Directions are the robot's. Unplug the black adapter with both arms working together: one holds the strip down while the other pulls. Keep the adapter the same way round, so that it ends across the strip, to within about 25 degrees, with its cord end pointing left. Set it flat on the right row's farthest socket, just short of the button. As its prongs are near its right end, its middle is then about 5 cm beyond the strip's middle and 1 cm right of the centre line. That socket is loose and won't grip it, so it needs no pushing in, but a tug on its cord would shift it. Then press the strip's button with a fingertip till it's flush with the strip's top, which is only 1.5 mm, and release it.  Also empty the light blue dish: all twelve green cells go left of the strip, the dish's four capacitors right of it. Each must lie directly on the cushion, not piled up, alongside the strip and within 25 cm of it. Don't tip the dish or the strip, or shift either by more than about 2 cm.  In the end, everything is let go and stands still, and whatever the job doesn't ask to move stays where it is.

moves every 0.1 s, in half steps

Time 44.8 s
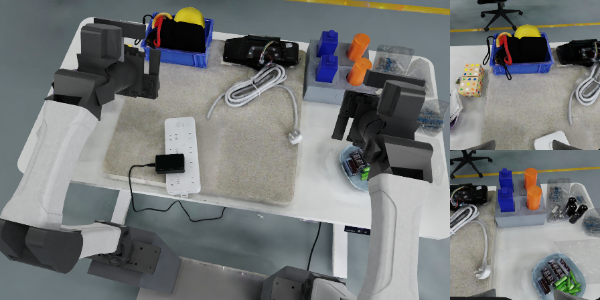C565 R574663339517567573597499478075 L454662368518565574598498478073

R505512497495514505500 L485504499498500502500
R511524496489528508500 L471510498495500505500
R521544492482540514500 L452516496492500510500
R528562486477548515500 L441522492490500512500
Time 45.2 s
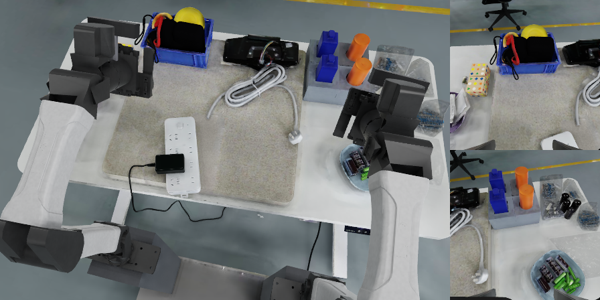C565 R576664339522569569594502467075 L449662368514565574598500480073

R529576482473552518500 L431530484484502513500
R528580476473554518500 L426536477480504514500
R529582474473554518500 L420540470477506515500
R533588471471556518500 L423542465477508515500
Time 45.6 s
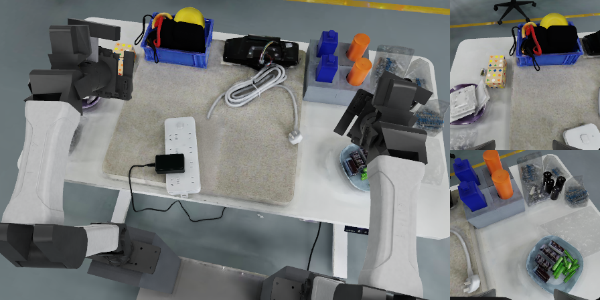C565 R579671339530575559586506449075 L438664367509569572598505483073

R532594469469556519500 L424544461476510511500
R530596465469556519500 L428544458475510509500
R527592464469554519500 L429546453473510508500
R527586464469554519500 L433548451473510506500
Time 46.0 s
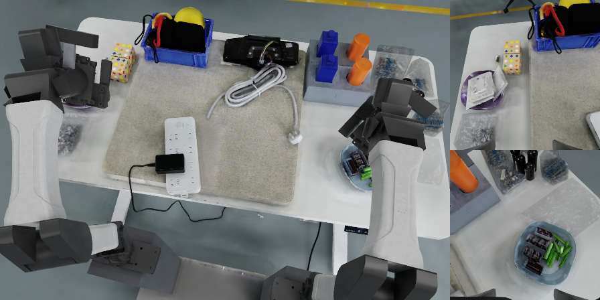C565 R584683337536584541568506427075 L422667362504575567598510483073

R522576467469554519500 L436550446472512504500
R516564470471554518500 L437548444474512501500
R509538476478540513500 L441548441473512499500
R506516480487526505500 L444548438475512497500
